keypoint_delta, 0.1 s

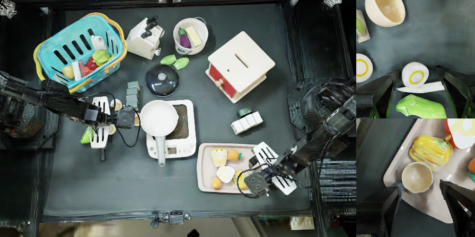R 237 906 65, -26 95 -15, -54 -1 84, 52. L -221 918 208, 17 99 0, 3 0 -100, 56. Camera 935, 0 97 26, 100 0 0

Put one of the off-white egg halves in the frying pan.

R504478504503501498499501506 L500500503498500542499500458
